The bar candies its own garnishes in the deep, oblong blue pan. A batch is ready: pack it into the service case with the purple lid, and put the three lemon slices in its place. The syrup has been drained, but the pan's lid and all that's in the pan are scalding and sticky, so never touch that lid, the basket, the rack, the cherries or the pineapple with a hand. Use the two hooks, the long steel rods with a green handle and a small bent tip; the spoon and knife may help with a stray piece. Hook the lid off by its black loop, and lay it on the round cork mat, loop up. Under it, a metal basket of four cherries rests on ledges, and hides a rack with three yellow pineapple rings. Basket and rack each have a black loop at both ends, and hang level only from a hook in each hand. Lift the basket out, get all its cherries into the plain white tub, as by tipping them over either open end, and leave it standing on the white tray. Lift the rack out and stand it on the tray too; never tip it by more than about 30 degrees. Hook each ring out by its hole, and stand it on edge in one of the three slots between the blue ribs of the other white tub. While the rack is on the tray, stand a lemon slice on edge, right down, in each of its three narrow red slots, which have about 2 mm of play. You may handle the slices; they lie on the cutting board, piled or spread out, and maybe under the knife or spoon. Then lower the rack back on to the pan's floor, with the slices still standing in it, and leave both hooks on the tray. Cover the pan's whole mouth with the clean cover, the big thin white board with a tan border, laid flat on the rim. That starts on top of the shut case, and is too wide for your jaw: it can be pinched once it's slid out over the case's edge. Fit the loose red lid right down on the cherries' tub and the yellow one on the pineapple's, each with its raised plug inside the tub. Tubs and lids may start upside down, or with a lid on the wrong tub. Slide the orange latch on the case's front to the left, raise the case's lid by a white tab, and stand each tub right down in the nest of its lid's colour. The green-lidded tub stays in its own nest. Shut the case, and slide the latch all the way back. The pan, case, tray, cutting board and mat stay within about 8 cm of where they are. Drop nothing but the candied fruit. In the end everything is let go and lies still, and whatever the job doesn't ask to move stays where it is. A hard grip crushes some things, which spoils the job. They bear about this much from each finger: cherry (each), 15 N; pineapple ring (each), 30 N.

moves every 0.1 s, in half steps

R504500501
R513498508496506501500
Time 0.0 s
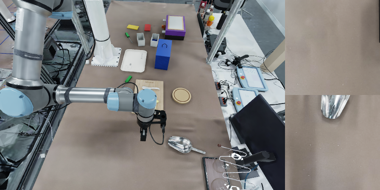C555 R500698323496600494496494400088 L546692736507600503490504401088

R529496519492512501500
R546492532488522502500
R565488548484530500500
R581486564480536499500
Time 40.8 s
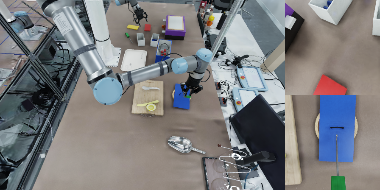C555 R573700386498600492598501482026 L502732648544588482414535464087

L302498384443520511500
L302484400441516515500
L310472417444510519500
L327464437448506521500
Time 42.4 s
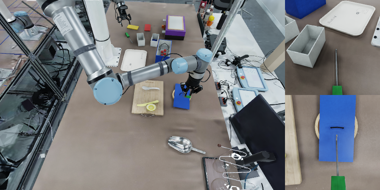C555 R573700386498600492598501482026 L456724628527575439408500460087

hold
hold
L500512502500500500461
L502524500500500500461
L501536496498502500461
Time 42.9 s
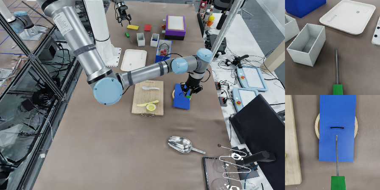C555 R573700386498600492598501482026 L456725629527575440408500460081

L503538492
L503542492498502500473
L503544492500500500488
L503546492
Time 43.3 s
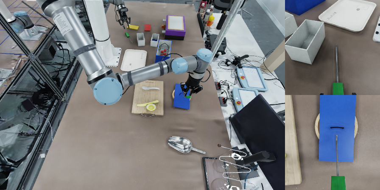C555 R573700386498600492598501482026 L456730628526575439408500461048

L503544490
L501542492
L501540492
L501536492
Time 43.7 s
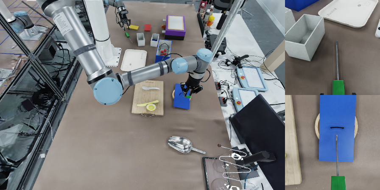C555 R573700386498600492598501482026 L457735628526575439408500460048

L501532492
L503528492
L503526492
L501522494
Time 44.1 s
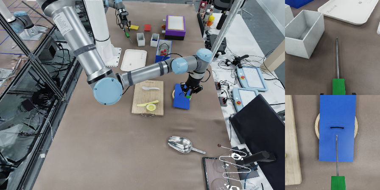C555 R573700386498600492598501482026 L457739627526575439408500460048

L501520494
L501518494
L501516492
L501514492
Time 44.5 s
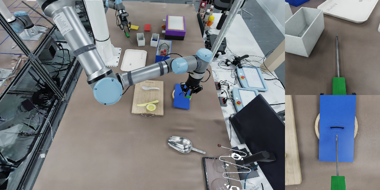C555 R573700386498600492598501482026 L457741627526575439408500460048

L501512492
L501512492
L501510494
L501510494
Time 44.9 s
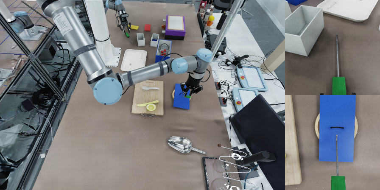C555 R573700386498600492598501482026 L457743626526575439408500460048

L501508494
L501508494
L501508494
L501508494
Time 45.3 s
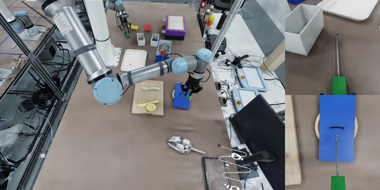C555 R573700386498600492598501482026 L457744626526575439408500460048

L501508494
L501508494
L501508494
L501508494
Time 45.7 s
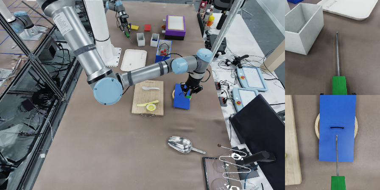C555 R573700386498600492598501482026 L457745626526575439408500460048

L501508494
L501506494
L501504494
L501502496
